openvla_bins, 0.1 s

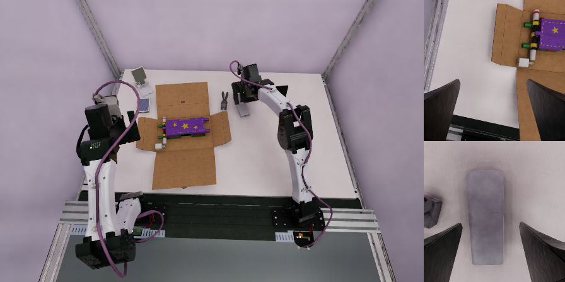R 155 -205 1131, -16 -14 98, 97 -21 13, 73. L -320 -29 820, -15 -35 93, 98 -17 10, 86. Camera 930, 0 -49 -87

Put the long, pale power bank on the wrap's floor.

128 129 130 129 128 128 212 128 128 128 128 128 128 255
